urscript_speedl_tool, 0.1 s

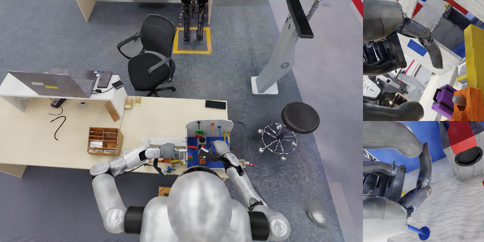R 151 1135 428, -42 90 16, -2 -18 98, 0, tips 39 137 86, 40 140 113, 15 109 55, -1 115 59, -24 114 57. L -84 1182 410, 6 83 55, -100 5 3, 46, tips 44 -116 99, 45 -159 130, 17 -105 64, 1 -110 63, -23 -110 63. Camera 1316, -1 88 47, 100 1 0

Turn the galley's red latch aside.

speedl(in_tool([-0.008, -0.012, 0.001, 0.02, 0.02, 0.05]), a=5) # right
rq_move(255) # right
set_thumb([0.000, 0.000, 0.000]) # right
set_index([0.000, 0.000, 0.000]) # right
set_middle([0.000, 0.000, 0.000]) # right
set_ring([0.000, 0.000, 0.000]) # right
set_little([0.000, 0.000, 0.000]) # right
speedl(in_tool([0.000, 0.000, 0.000, 0.00, 0.00, 0.00]), a=5) # left
rq_move(118) # left
set_thumb([0.000, 0.000, 0.000]) # left
set_index([0.000, 0.000, 0.000]) # left
set_middle([0.000, 0.000, 0.000]) # left
set_ring([0.000, 0.000, 0.000]) # left
set_little([0.000, 0.000, 0.000]) # left
